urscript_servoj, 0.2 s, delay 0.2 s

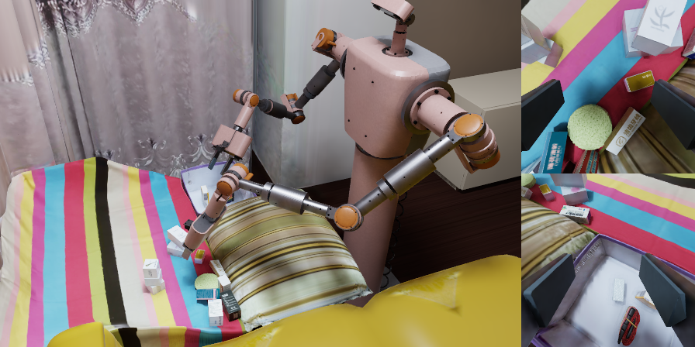R joints 116 -67 -102 -103 39 78 -10, 520 -262 132, 61 36 -70, 51 -86 0, 55. L joints -142 -95 145 -55 -37 68 1, 693 93 107, 31 -29 -91, -71 -70 -3, 77. Camera 863 1184 1122, -28 -78 -56, -94 33 0
servoj([2.0278, -1.1655, -1.7803, -1.8018, 0.6878, 1.3610, -0.1668]) # right
rq_move(74) # right
servoj([-2.4780, -1.6510, 2.5286, -0.9553, -0.6405, 1.1814, 0.0137]) # left
rq_move(4) # left

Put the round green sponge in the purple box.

servoj([2.0307, -1.1663, -1.7799, -1.8018, 0.6864, 1.3579, -0.1676]) # right
servoj([-2.5298, -1.6636, 2.5042, -0.7822, -0.6794, 1.2624, 0.0074]) # left
rq_move(0) # left
